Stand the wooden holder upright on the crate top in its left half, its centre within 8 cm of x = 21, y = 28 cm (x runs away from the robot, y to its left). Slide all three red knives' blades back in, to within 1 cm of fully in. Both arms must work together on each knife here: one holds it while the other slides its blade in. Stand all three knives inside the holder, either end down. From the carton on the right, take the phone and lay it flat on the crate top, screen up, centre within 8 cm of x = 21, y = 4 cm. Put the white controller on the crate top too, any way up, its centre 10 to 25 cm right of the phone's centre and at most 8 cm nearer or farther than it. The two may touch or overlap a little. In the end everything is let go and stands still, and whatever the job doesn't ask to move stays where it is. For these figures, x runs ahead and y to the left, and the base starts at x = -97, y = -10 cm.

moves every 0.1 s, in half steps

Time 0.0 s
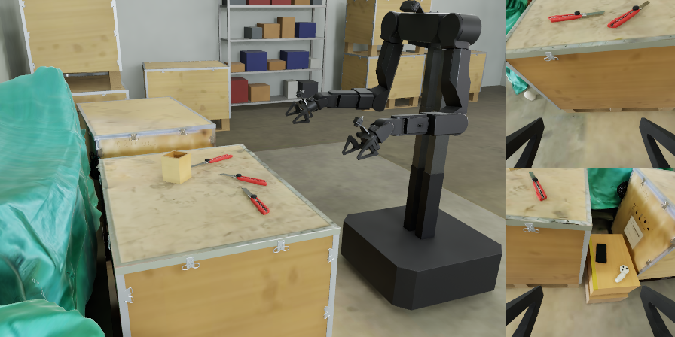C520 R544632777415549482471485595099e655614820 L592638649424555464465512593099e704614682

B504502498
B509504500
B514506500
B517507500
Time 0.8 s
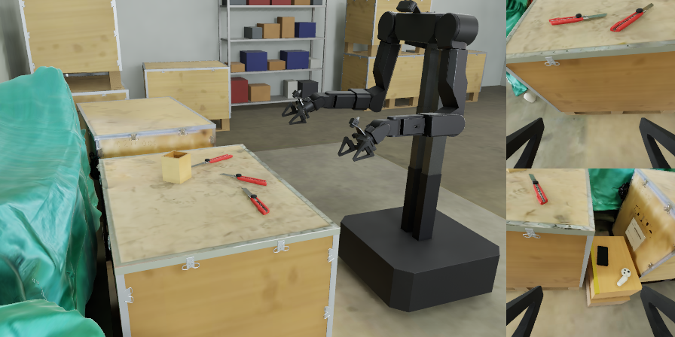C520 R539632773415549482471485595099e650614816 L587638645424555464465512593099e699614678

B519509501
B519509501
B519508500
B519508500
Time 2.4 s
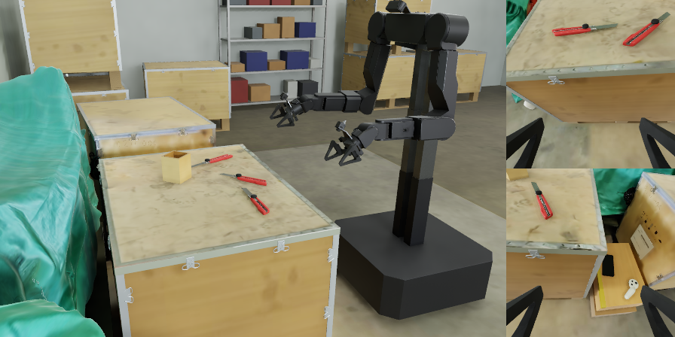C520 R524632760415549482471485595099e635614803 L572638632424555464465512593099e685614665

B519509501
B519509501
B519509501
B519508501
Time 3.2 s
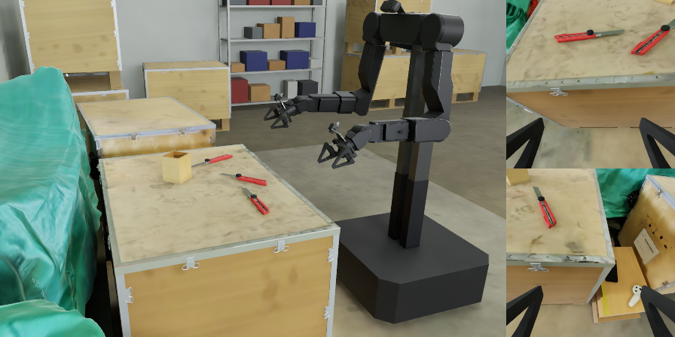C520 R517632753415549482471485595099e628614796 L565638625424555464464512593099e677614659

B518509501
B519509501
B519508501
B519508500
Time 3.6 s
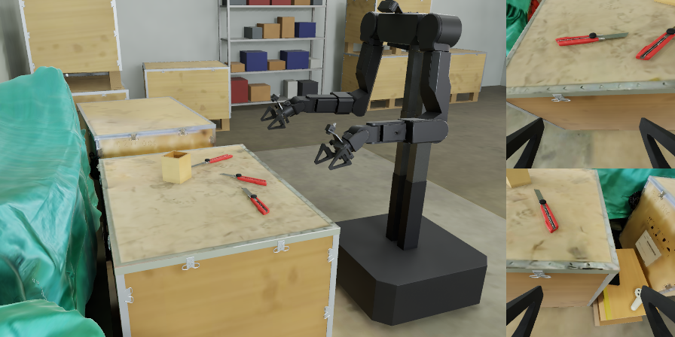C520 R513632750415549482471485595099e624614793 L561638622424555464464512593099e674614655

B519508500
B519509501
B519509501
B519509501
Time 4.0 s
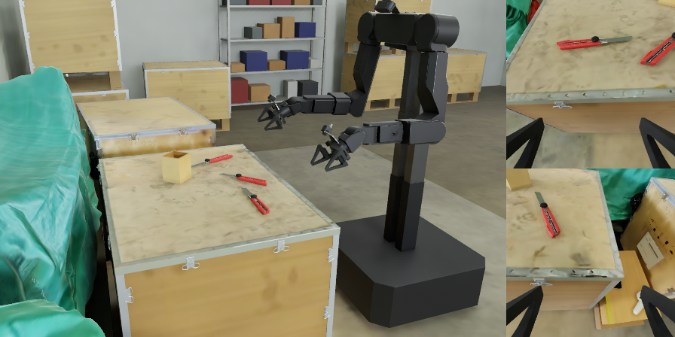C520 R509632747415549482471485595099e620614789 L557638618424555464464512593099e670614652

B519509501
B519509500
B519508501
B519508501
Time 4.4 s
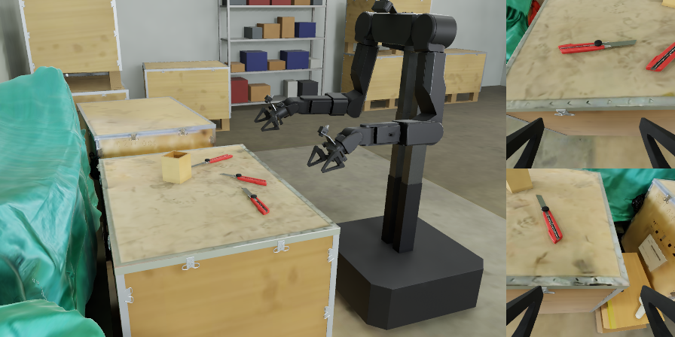C520 R505632743415549481471485595099e616614786 L554638615424555464464512593099e666614649

B519508501
B519509500
B519509500
B519509501
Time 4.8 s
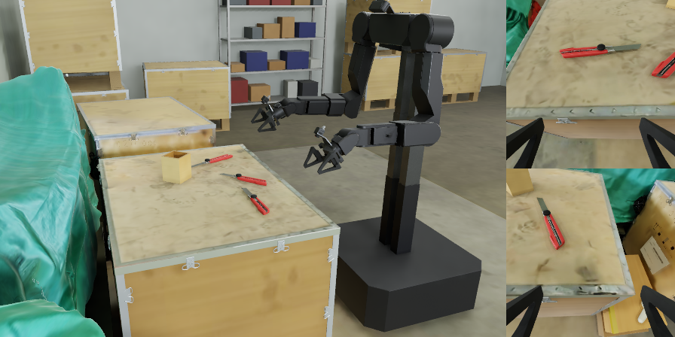C520 R502632740415549481471485594099e613614783 L550638612424555464464512593099e663614646

B519509501
B519508501
B519508501
B519508501
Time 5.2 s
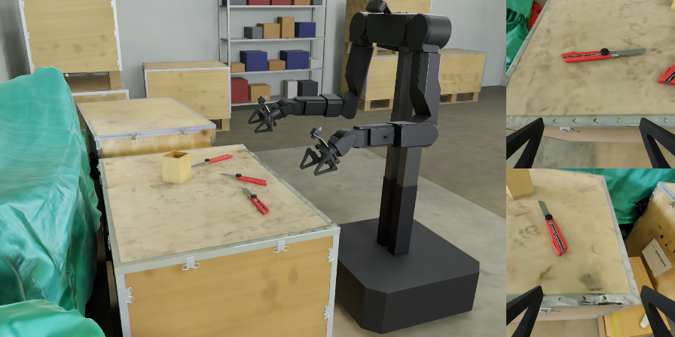C520 R498632736415549481471485594099e609614779 L547638608425555464464512593099e659614642

B519509500
B519509500
B519509501
B519509501
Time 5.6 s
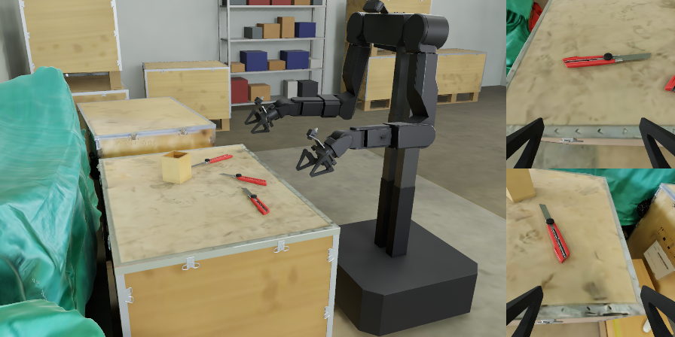C520 R494632733415549481471485594099e605614776 L543638605425555464464512593099e655614639

B519509501
B519508501
B519508500
B519508500
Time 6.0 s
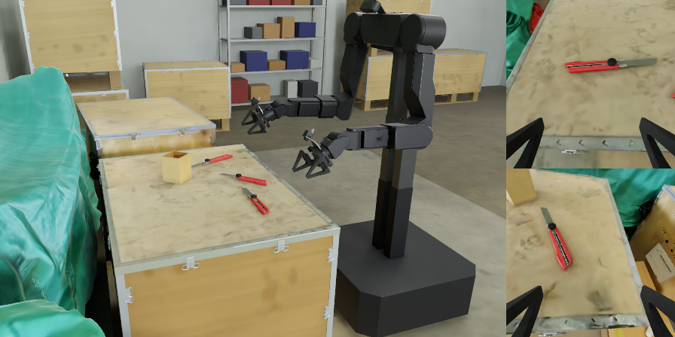C520 R490632730415549481471485594099e601614773 L539638602425555463464512592099e652614636

B518509501
B518509501
B518509501
B519509501
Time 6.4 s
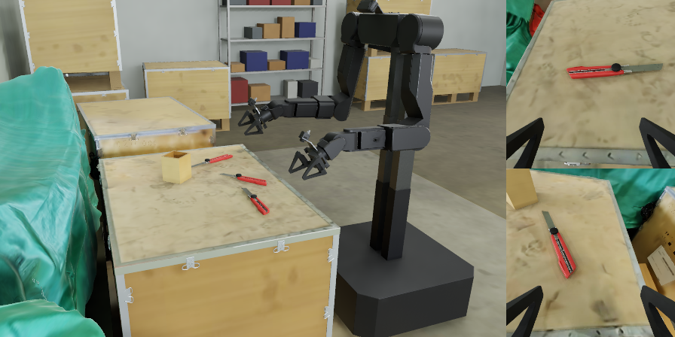C520 R487632726415549481470485594099e598614770 L536638598425555463464512592099e648614633

B519508500
B519508500
B519508501
B519509501
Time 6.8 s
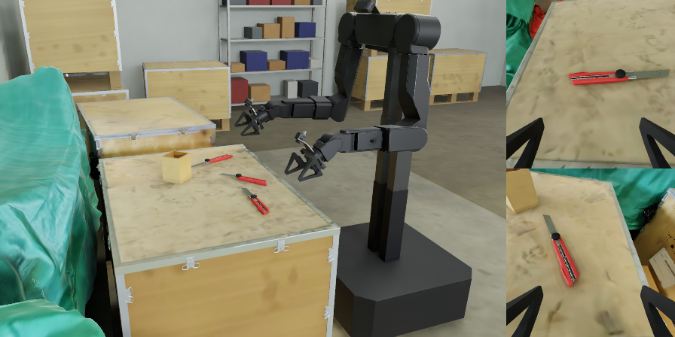C520 R483632723415549481470485594099e594614766 L532638595425555463464512592099e644614629

B519509501
B519509501
B519509501
B519509500
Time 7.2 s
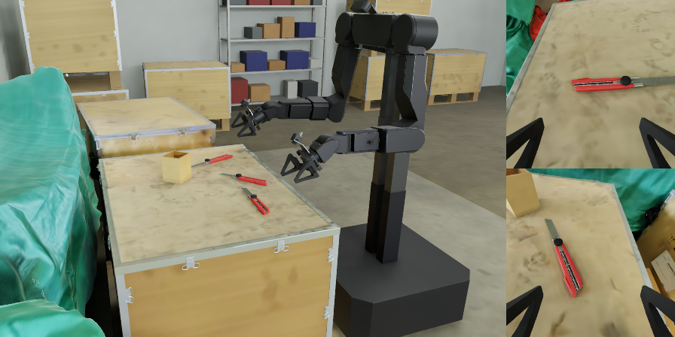C520 R479632719415549481470485594099e590614763 L529638591425555463464512592099e641614626

B519508500
B519508501
B519508501
B519509501
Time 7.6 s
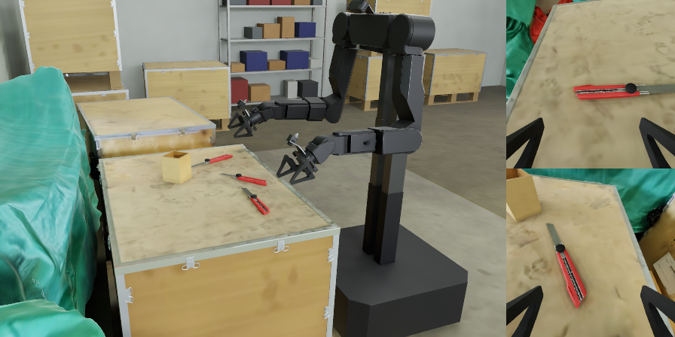C520 R476632716415549481470485594099e586614760 L525638588425555463464512592099e637614623

B519509501
B519509500
B519509500
B519508501
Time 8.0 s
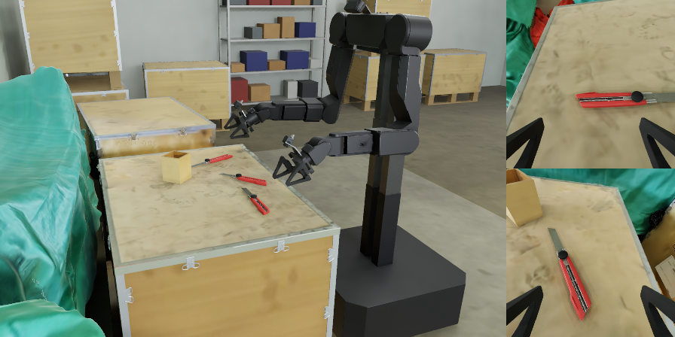C520 R472632713415549481470485594099e583614756 L521638585425555463464512592099e633614619

B519508501
B519508501
B519509501
B519509500
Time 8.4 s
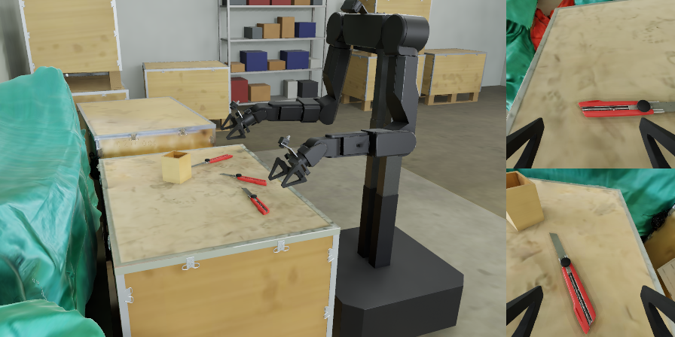C520 R468632709415549481470485594099e579614753 L518638581425555463463512592099e630614616

B519509501
B519509501
B519509501
B519508501
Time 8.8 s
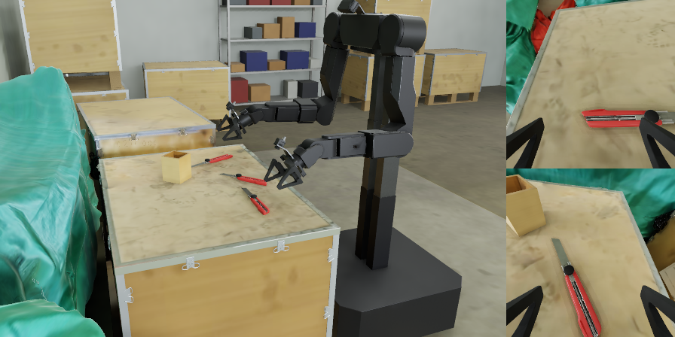C520 R465632706415549481470485594099e575614750 L514638578425555463463512592099e626614613

B519508501
B519508500
B519509500
B519509501
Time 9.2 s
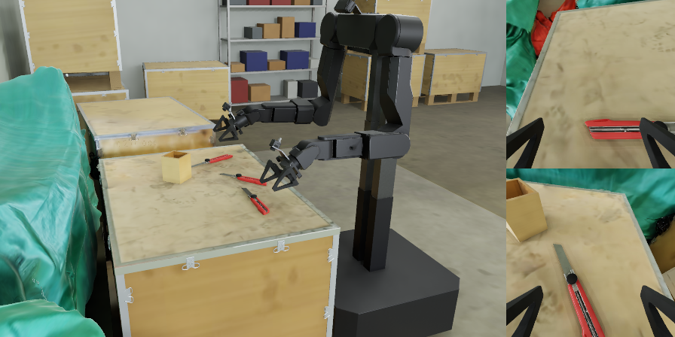C520 R461632702415549481470485594099e571614746 L510638575425555463463512592099e623614610

B519509501
B519509501
B519509501
B519508501
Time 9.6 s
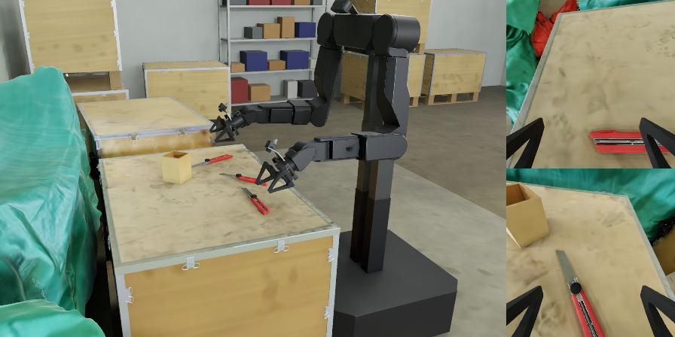C520 R457632699415549481470485594099e568614743 L507638571425555463463512592099e619614606

B519508500
B519508500
B519509501
B514507501
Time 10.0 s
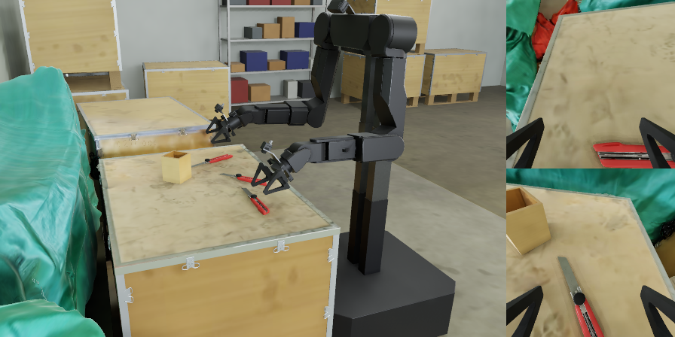C520 R453632696415549480470485594099e564614740 L503638568425555463463512592099e616614603

B509505500
B505503500
hold
hold
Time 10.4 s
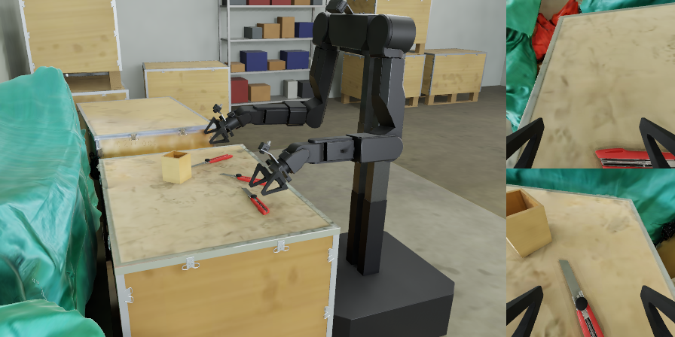C520 R452632694415549480470485594099e563613739 L502638567425555463463512592099e614614602

hold
hold
R496500492501494498500 L508496503504504501460
R492500487499490497500 L518492504508506503460
R483500477499482496500 L537480503514512503460
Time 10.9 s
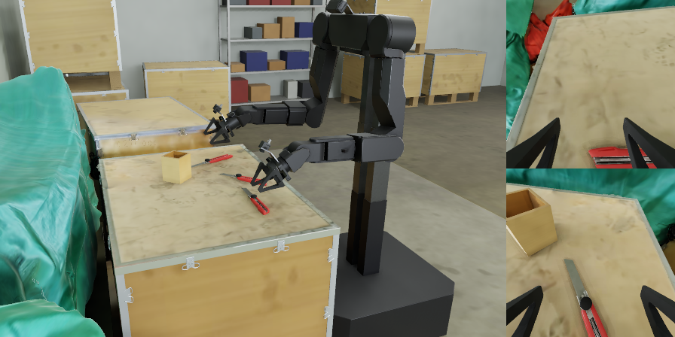C520 R452632692417550475465487593099e561613739 L502637570422555470468506595057e616613601

R472498467500472494500 L559476500520516505475
R467502461503468491500 L570466493519518507491
R468508465504468489500 L571464498521518505500
R469512461502468488500 L567460496521520505500
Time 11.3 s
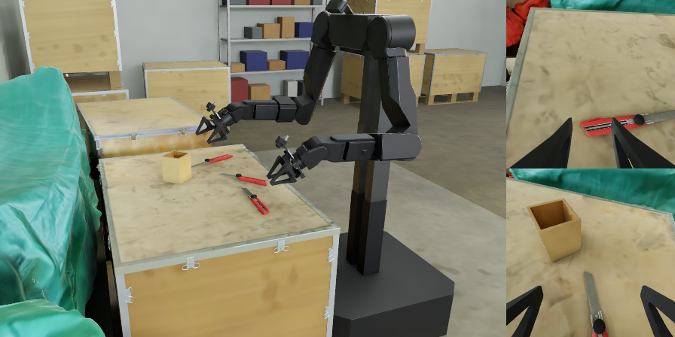C520 R447630683427553456443490582099e550609742 L514631573417555493483486597040e629610596

R468514463504468489500 L566462500521520507500
R468514463504468489500 L570466495520518505500
R468514465502468488500 L570470501522520504500
R468516465503468486500 L568470499521520505500
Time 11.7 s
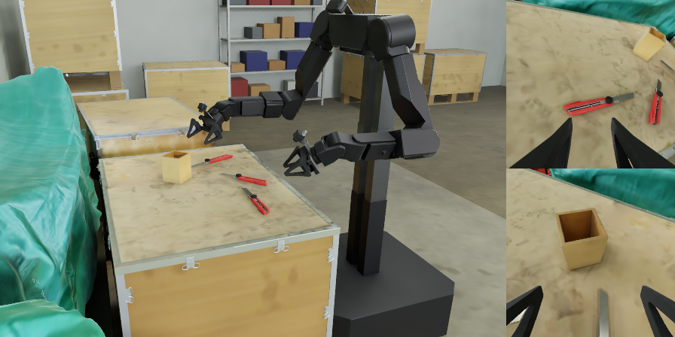C520 R443629673444557439424493564099e535602743 L526623575415549517500467594040e641605590

R466516469505468487500 L566470498521520505500
R468516470502470488500 L568474499520520503500
R469518474503474486500 L568476501523520502500
R478522486505482487500 L566480500521518501500
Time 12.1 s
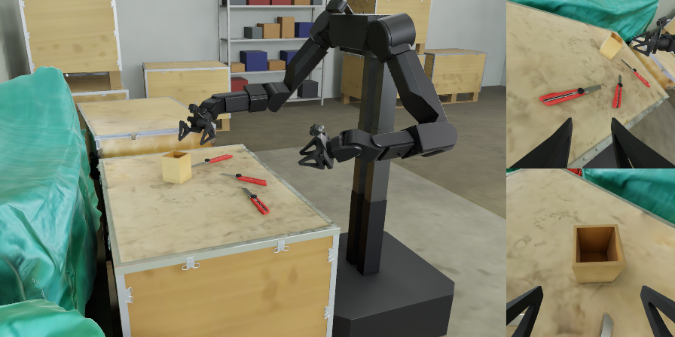C520 R438628664462559429411498545099e520592739 L538615578417539540518451585040e650598584

R482520496503492491500 L558488497517514500500
R493522502505496493500 L544494495515510499500
R501522504504498495500 L536496494511508500500
R499512504 L532496494509508499500
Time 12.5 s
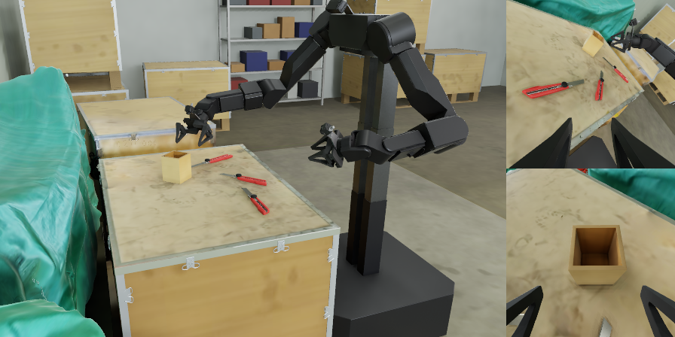C520 R436630663466560428409500542099e516589737 L545612579420532551527443577040e655593580

R499508504 L530498498509508499500
R499510504 L525500496507506498500
R499508504 L522502499507504498500
R499506502 L518504498505502498500
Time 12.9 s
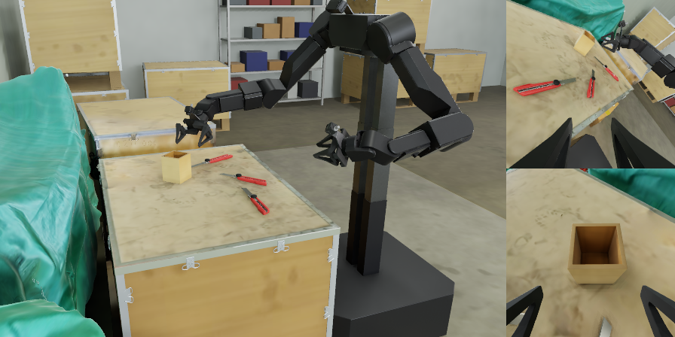C520 R436630664466561428409500542099e516588737 L549610579422528556530439573040e657590578

L517504500505504498500
L519500500505506498500
L519504500505506498500
L516506503505504498500
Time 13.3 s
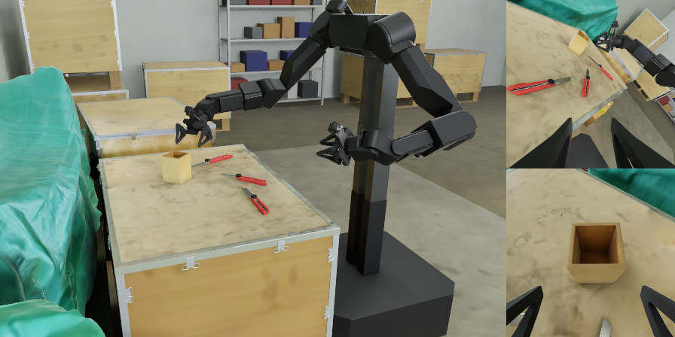C520 R436631664467561428409500542099e516588737 L551608579423525559533437570040e658588576

L510510501
L508510501
L506508500
L506508500
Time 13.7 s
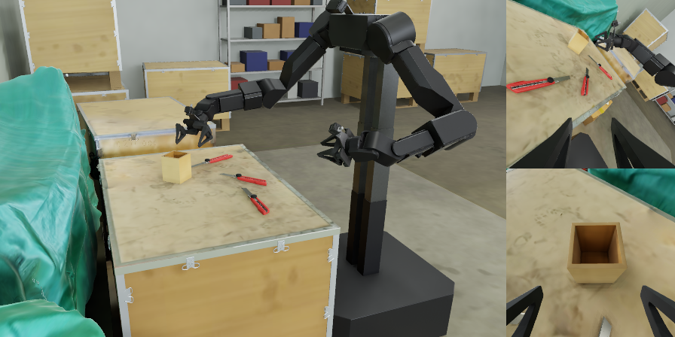C520 R436631664467561428409500542099e516588737 L552609579424526559533437570040e659588576

L504506501
L502504501
hold
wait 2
R496506494
